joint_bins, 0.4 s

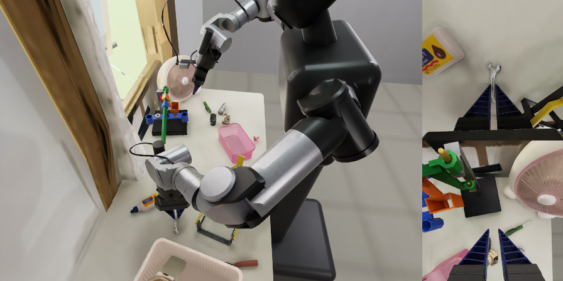R joints -64 -88 67 -117 -69 57 -35, 407 -318 173, 40 0 -91, 0 -100 0, 23. L joints -57 51 -67 -83 66 73 117, 381 239 13, -1 4 -100, -97 -25 0, 11. Camera 215 637 828, 8 -70 -71, -99 -12 1

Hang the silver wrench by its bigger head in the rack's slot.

123 135 126 130 120 139 137 59 125 132 129 121 131 133 126 0
